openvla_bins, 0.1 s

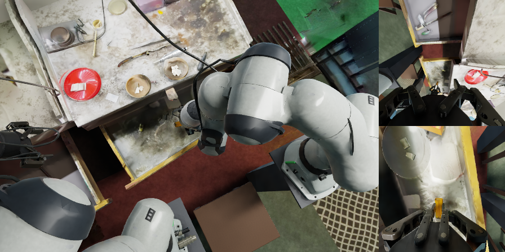R -21 -18 1212, -14 11 98, 30 95 -7, 21. L -468 59 867, 36 5 93, -47 -85 22, 88. Camera 1021, 0 -25 -97

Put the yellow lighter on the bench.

128 128 126 128 128 127 0 128 128 128 128 128 128 254
